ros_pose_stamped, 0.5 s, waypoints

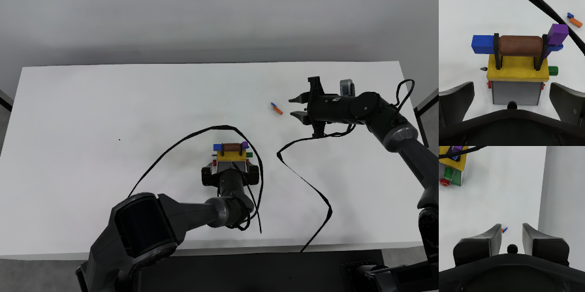R 415 -146 246, 47 48 -74, 80 13 59, 26. L 299 24 112, 69 2 -72, 3 -100 0, 98. Camera 20 38 954, 38 2 -93, -1 -100 -2
right_pose: {position: {x: 0.4148, y: -0.1462, z: 0.2460}, orientation: {x: 0.556, y: 0.750, z: 0.355, w: 0.050}}
right_gripper: {position: 0.0257}
left_pose: {position: {x: 0.2990, y: 0.0243, z: 0.1124}, orientation: {x: -0.928, y: -0.014, z: -0.372, w: 0.007}}
left_gripper: {position: 0.0981}

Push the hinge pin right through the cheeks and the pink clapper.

right_pose: {position: {x: 0.4138, y: -0.1460, z: 0.2452}, orientation: {x: 0.555, y: 0.752, z: 0.353, w: 0.047}}
right_gripper: {position: 0.0259}
left_pose: {position: {x: 0.3093, y: 0.0172, z: 0.0953}, orientation: {x: -0.924, y: -0.010, z: -0.382, w: 0.002}}
left_gripper: {position: 0.0993}
